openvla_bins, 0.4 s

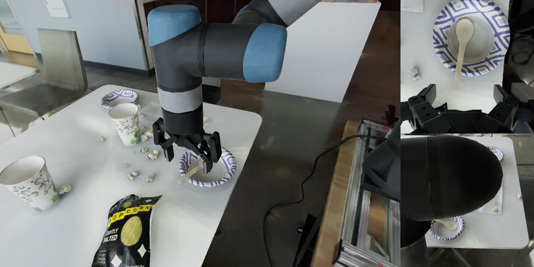R -27 65 495, 4 79 62, 90 24 -36, 85. Camera 457, -4 -79 -62

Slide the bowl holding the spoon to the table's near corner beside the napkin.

127 136 126 129 130 130 255
